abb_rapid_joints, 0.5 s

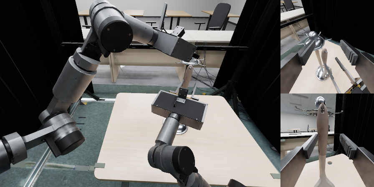R joints 134 -109 -136 -96 -70 89 43, 577 -186 339, 87 -47 14, -47 -88 1, 43. L joints -157 -122 131 -82 -23 79 -14, 582 -163 459, 48 -77 -42, -85 -52 -1, 48. Torso joints 453. Base. Head 0 38. Camera 138 1 624, 80 0 -61, 1 -100 1
T_ROB_R: MoveAbsJ [134.2,-108.6,-136.5,-96.2,-70.4,88.6,43.2], vmax, fine, tool0;
T_ROB_R: g_MoveTo 43.3;
T_ROB_L: MoveAbsJ [-157.4,-121.9,130.6,-82.2,-23.4,78.9,-14.5], vmax, fine, tool0;
T_ROB_L: g_MoveTo 48.4;
Set_torso [453.1];
Set_base [0.0,0.0,0.0];
Set_head [0.0,37.9];

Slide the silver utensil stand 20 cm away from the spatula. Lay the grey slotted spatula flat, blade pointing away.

T_ROB_R: MoveAbsJ [128.4,-98.0,-129.8,-115.9,-50.5,81.4,33.4], vmax, fine, tool0;
T_ROB_R: g_MoveTo 43.7;
T_ROB_L: MoveAbsJ [-153.2,-122.0,135.6,-87.2,-16.3,81.2,-20.5], vmax, fine, tool0;
T_ROB_L: g_MoveTo 47.7;
Set_base [0.0,0.1,0.0];
